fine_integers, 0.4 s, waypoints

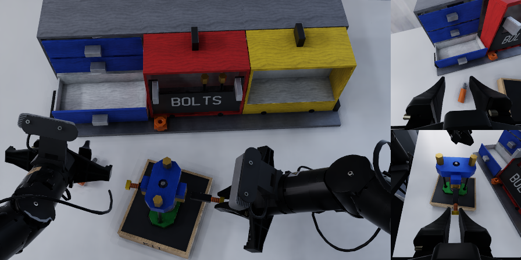R 219 -29 106, 14 71 -69, 98 -18 2, 14. L 315 234 110, 79 -1 -61, -13 -98 -16, 45. Camera -9 17 755, 48 0 -88, 1 -100 0
21870,-2878,10583,-19195,-16220,-8354,1442,31527,23418,11038,-27359,2872,-13392,4474

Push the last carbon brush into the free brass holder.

21820,-2913,10493,-19136,-16245,-8309,848,31508,24818,10038,-27185,2134,-13091,4498
